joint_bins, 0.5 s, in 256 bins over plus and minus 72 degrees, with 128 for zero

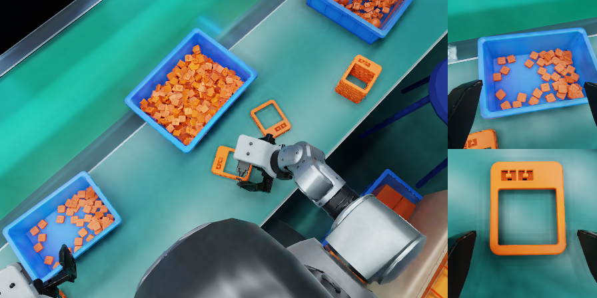R joints 4 -14 -2 -20 -20 44 48, 199 -176 22, 48 31 -82, 51 -86 -2, 81. L joints -21 14 21 -38 39 76 -69, 290 219 153, 77 -19 -61, -22 -97 3, 82. Camera 92 -10 776, 21 -20 -96, -68 -74 0

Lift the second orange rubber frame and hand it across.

128 128 128 127 127 129 129 254 128 128 128 128 128 128 128 255
